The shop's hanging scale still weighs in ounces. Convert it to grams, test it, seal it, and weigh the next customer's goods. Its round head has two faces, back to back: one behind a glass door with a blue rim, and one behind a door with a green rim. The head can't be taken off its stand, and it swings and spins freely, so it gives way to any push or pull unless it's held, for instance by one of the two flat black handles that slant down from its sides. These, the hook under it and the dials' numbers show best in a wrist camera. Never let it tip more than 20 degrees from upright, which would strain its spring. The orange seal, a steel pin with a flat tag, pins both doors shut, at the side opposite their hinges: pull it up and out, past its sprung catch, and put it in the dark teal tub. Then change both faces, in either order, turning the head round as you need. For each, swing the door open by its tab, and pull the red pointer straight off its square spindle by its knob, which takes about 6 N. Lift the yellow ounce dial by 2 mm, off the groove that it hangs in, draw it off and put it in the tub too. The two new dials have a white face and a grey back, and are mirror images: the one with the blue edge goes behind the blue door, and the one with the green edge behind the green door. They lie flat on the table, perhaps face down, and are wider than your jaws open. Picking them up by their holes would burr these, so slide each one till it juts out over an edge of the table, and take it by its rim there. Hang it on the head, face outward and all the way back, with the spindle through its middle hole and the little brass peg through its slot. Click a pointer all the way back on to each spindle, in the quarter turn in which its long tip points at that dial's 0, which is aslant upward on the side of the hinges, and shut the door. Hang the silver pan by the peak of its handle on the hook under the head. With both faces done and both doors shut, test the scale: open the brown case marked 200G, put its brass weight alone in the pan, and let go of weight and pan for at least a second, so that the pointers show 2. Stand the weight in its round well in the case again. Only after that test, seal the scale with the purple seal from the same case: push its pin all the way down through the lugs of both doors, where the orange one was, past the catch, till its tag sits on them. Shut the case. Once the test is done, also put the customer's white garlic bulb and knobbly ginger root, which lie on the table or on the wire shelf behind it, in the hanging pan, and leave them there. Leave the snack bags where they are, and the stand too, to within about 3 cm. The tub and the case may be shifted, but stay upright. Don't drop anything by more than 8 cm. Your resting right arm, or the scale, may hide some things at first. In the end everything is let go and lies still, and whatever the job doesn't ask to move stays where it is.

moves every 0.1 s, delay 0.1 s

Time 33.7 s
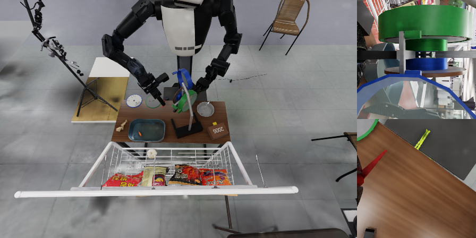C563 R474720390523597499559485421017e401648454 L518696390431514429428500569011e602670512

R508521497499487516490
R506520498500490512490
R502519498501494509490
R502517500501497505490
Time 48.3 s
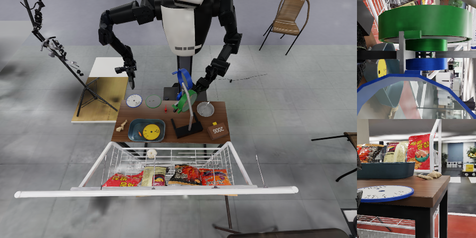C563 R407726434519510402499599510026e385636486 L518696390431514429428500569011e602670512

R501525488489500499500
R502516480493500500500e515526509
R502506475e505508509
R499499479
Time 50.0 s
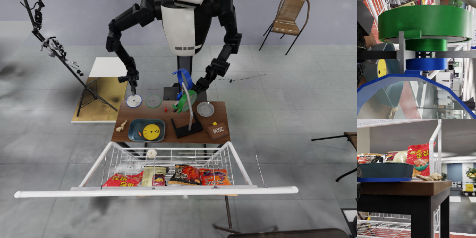C563 R409732422518500402500600500005e390645487 L518696390431514429428500569011e602670512

R500477501501497505496
R501476501502495509496
R502475501504492517496e483461501
R505477502506488524496e484456499
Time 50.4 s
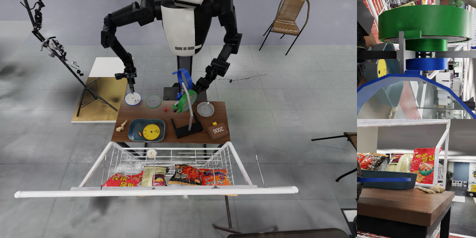C563 R409723422526507404484599503005e384633486 L518696390431514429428500569011e602670512

R507473499505485528496
R511471498504483530496
R516471496503481530496
R520472494502480529496
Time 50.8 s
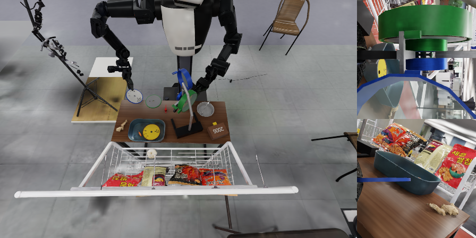C563 R414712420542528414442581498005e380613483 L518696390431514429428500569011e602670512

R523472492501479528496
R527472489500477527496
R531473486499475526496
R535474485499474525496
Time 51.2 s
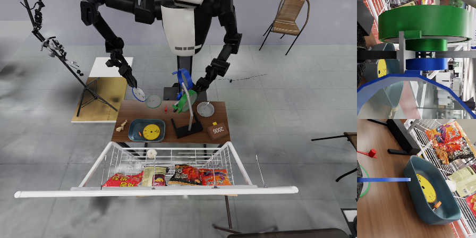C563 R425701416553549431418551474005e382591477 L518696390431514429428500569011e602670512

R538474484499472523496e522446472
R540474483499471521496e528447471
R541476483498469520496
R540475483498468518496
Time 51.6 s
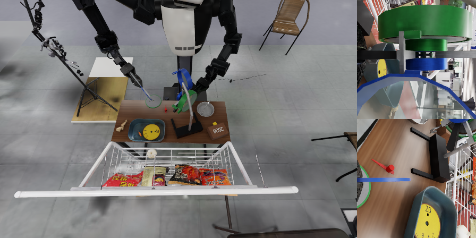C563 R441691410559566454425524439005e392571467 L518696390431514429428500569011e602670512

R538476482497466516496
R539477483496464514496
R535479481496464511496
R533479481496464509496e522492476
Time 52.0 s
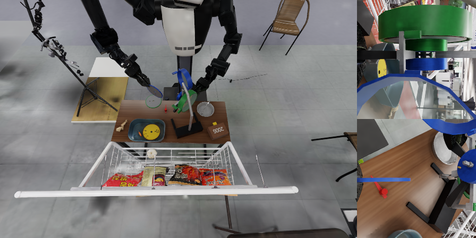C563 R457681403561577482462509408005e405560456 L518696390431514429428500569011e602670512

R531481480496464507496e518500474
R531481478496464505496
R533484477497464504496
R535485477497464503496
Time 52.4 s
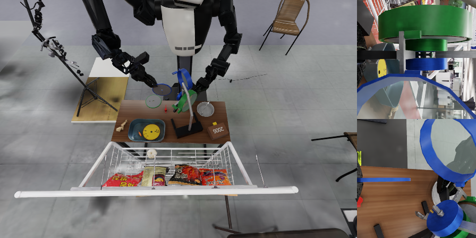C563 R470673397557582512514504401005e415560444 L518696390431514429428500569011e602670512

R539488475497464501496
R541490474498464500496
R538495476499469499496e529536459
R535498477499475497496e526539465
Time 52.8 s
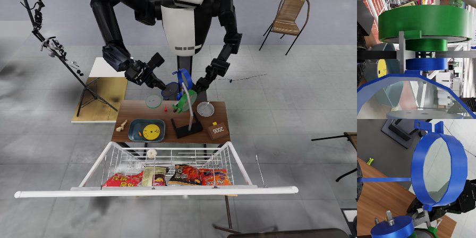C563 R486668389543582537562503421005e427569428 L518696390431514429428500569011e602670512

R525500483499485497496
R518501488499491498496
R507500494500496499496
R503501497
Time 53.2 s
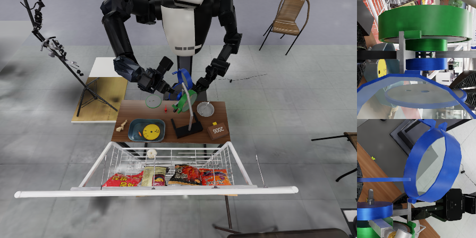C563 R493668384539581543574500432005e434578420 L518696390431514429428500569011e602670512

hold
hold
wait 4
R501498497
R502497495501501501496
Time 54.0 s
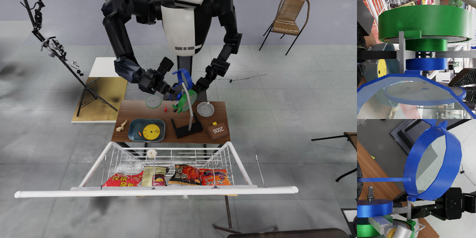C563 R493668383540581543573500432005e435579419 L518696390431514429428500569011e602670512

R506498493
R509500491
R509501492
R508500492
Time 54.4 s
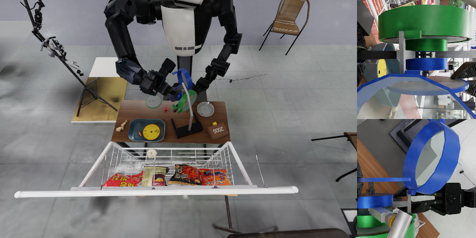C563 R496668380539581544573501432005e437581418 L518696390431514429428500569011e602670512

R506500493e500507497
R506500494e498507498
R505500495
R505500495
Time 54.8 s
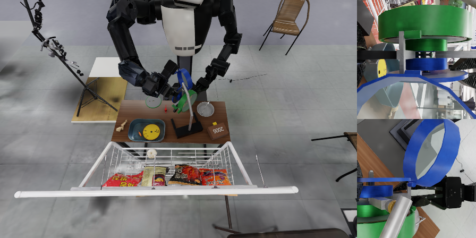C563 R498668378539581544573501432005e438584417 L518696390431514429428500569011e602670512

R503501497
R501502499
hold
hold
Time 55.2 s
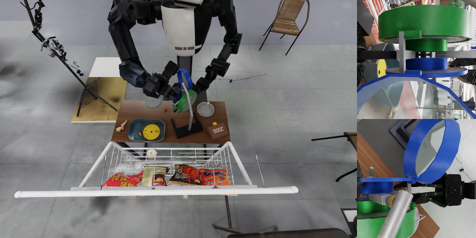C563 R499668378539581544573501432005e438584416 L518696390431514429428500569011e602670512

hold
hold
R500500500499500500514
R500500500499500500511
R500499500500500500509
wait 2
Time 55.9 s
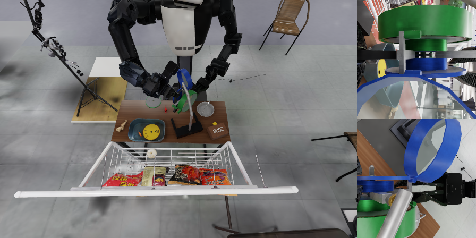C563 R499668377539581543573501432015e438584416 L518696390431514429428500569011e602670512

hold
hold
R496493497
R493486493
R489480489
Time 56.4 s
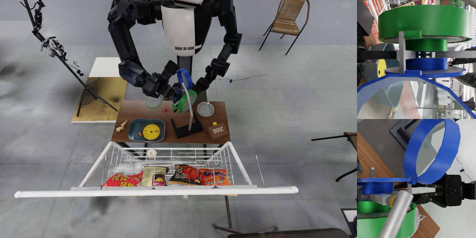C563 R497666377539581544573502432015e438583417 L518696390431514429428500569011e602670512

R486476488
R483482497495501503505
R482491507493501505505
R474502523490499509512e478461526
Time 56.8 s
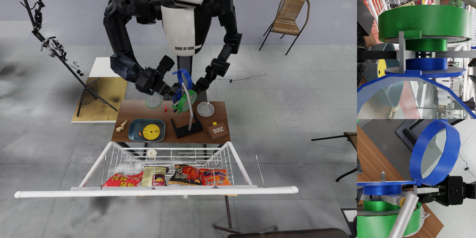C563 R491659375536585539573500431018e434577421 L518696390431514429428500569011e602670512

R467513531487499513510e477454535
R472522532488499512512
R477533527489499511508
R483548520491500510506
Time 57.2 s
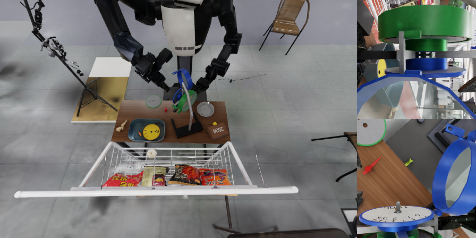C563 R479669384521596520573499431031e430564429 L518696390431514429428500569011e602670512

R490557515493499509500
R494564511494499508500
R496568508495500507500
R497567508495499507500e510532476
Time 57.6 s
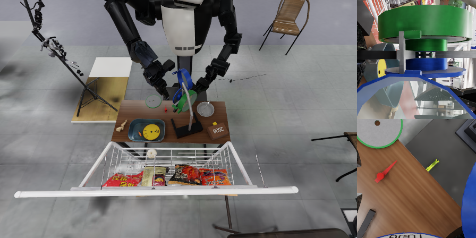C563 R477694386510599509573499431033e435567426 L518696390431514429428500569011e602670512

R497567507495499507500e506539476
R503556508496500504500
R501547507497499504500
R500531504498499503500
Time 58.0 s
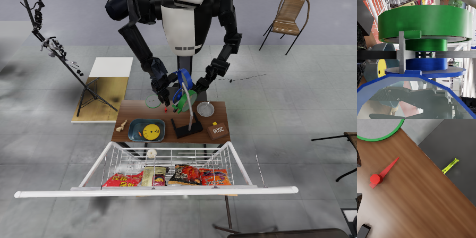C563 R476717388502600501573500432033e439579418 L518696390431514429428500569011e602670512

R500520502e493521494
R500508499e489513498
R501503501
hold
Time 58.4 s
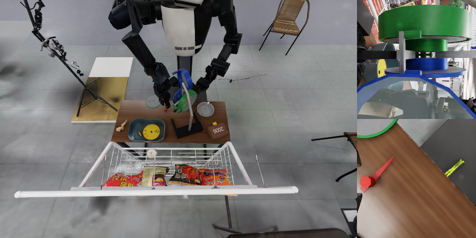C563 R476722389500600501573500432033e440585416 L518696390431514429428500569011e602670512

hold
hold
R500507499499499500500
R500513498
R499520499
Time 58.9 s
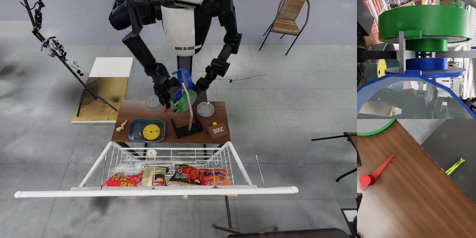C563 R476725388501600500574500432033e439587415 L518696390431514429428500569011e602670512

R499523498500499501500e494525495
R499519500500499501495e491523497
R501514501500501499495
R501507500500500500468
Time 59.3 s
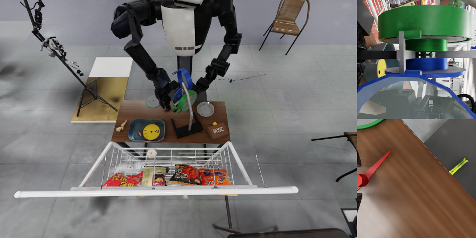C563 R476732388500600500574500433031e439594414 L518696390431514429428500569011e602670512

R499502499500500500470
R500500499500500500479
R500500500500500500484
R499500501500500500484
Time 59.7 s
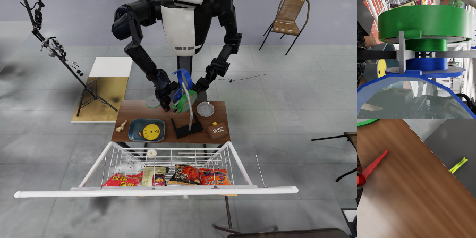C563 R476733388500600500574500433017e438594414 L518696390431514429428500569011e602670512

R499500501500500500484
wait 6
R500492499
R500483499
R499476501500503496490
R498473503501506492490
R496473505501511485490e451490521
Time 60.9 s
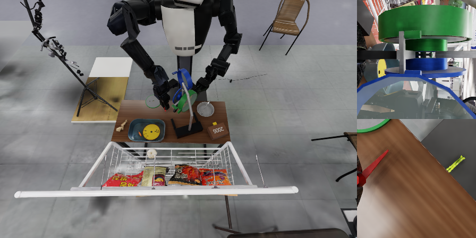C563 R475724388505600500571496430017e430590418 L518696390431514429428500569011e602670512

R495474506501514480490e439496529
R495474507501517477490
R498472506501518475490
R500472506502518474490
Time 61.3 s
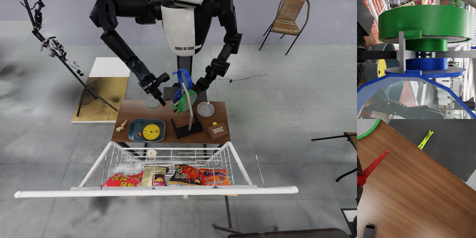C563 R474713390537593496548477415017e408590431 L518696390431514429428500569011e602670512

R502473505502519474490
R505474503501519475490
R508474503501518475490
R511474502502518474490
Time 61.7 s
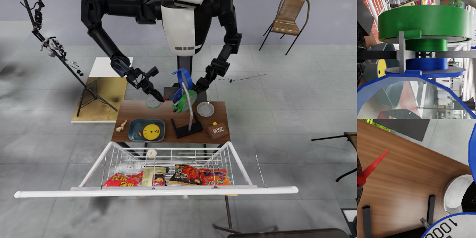C563 R476702392566573483512467407017e391598449 L518696390431514429428500569011e602670512

R513476501502518474490
R515478502502518475490
R517478502502518475490
R521478501502518474490
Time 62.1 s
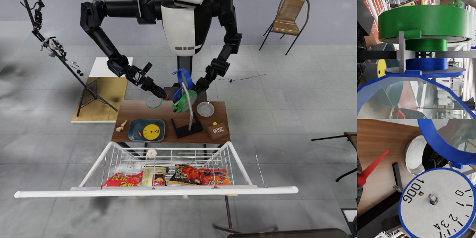C563 R482691391581545463474471408017e385607458 L518696390431514429428500569011e602670512

R523480500502518474490
R525483502502517475490
R524484501503516476490
R521488502503513479490
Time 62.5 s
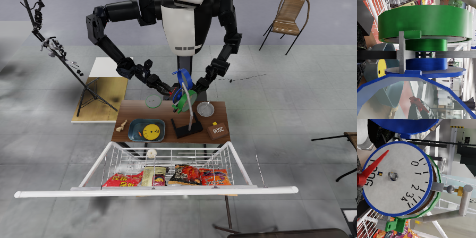C563 R491682389579514441442488419017e388616453 L518696390431514429428500569011e602670512

R518490501502511483490
R513494501501507489490
R509496501501504493490
R504498499500502497490
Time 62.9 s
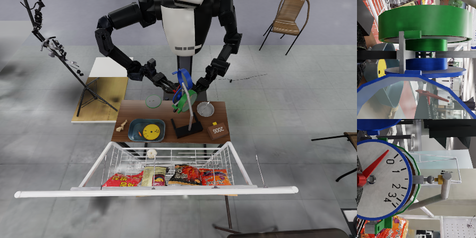C563 R496679389573502431431501427017e393623447 L518696390431514429428500569011e602670512

R502499500
hold
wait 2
R503499498499501499490
R505499496497502499490
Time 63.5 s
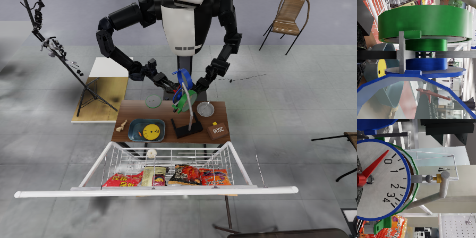C563 R496678389572501430430501428017e394625445 L518696390431514429428500569011e602670512

R506500495
R505501494
R505500494
R506500495
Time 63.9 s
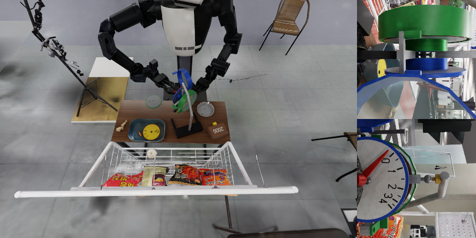C563 R499678387571499430430500429017e396627443 L518696390431514429428500569011e602670512

R503501497
R501500498
hold
hold
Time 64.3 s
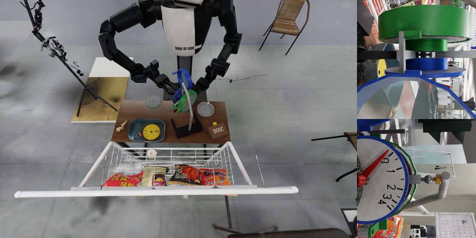C563 R499678386571499430430500429017e397627442 L518696390431514429428500569011e602670512

hold
R502500498
R503500497
R504499496
R504499495
R504500495
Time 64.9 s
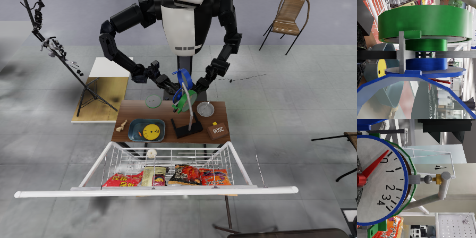C563 R501678385571499430430500429017e397627442 L518696390431514429428500569011e602670512

R504500496
R502500497
R502499498
R501499498
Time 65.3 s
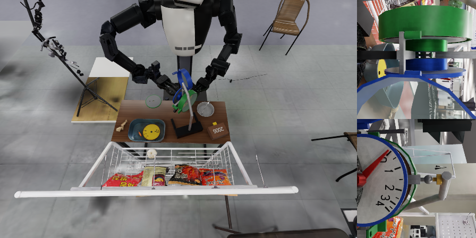C563 R501678385571499430430500429017e398627441 L519696389432514428428500569011e602670512

R501499498
R501499498
R501499498
R501499498
R501499498
R501499498
R501499498
R501499498
R501499498
R501499498
R501499498500500500522
R501499498500500500522
R501499499500500500519
R501500500500500500509 L502500499
L502500499
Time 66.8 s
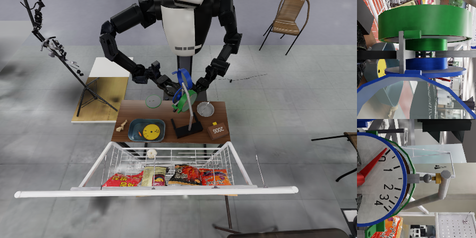C563 R502678384571499430430500429037e398627441 L518696390431514429428500570011e602670512

L502500499
L502500499
hold
R495501505
R490501510
R479502520
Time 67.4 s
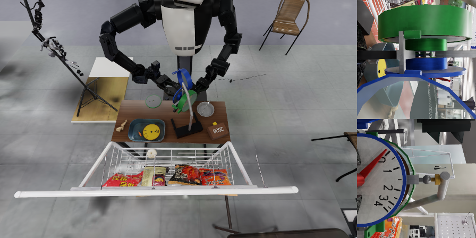C563 R500678386571499430430500429038e396627444 L518696390431514429428500569011e602670512

R472501526
R460502531502499501500
R452501534503497503500
R451501536504497504500 L499501501500496500490
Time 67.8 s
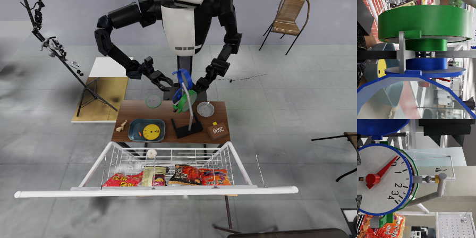C563 R485679398573502432432500427038e388623459 L519696390431514429428500569011e601670513

R456499539504497503500 L497501502500492500490
R471497543504497503500 L492501505501488501490
R482496544503498503500 L491501506501485501490
R499492547502497503500 L492500506501489501490
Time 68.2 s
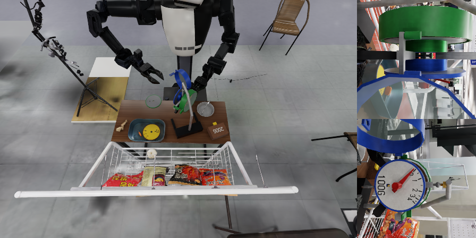C563 R472679417577509437437500423038e380616489 L517696391444514418417501556011e596671518

R510493549503497503500 L494500505501493501490
R517493543503497502500 L497501502500497500490
R520495537503498502500 L497501501
R521497522
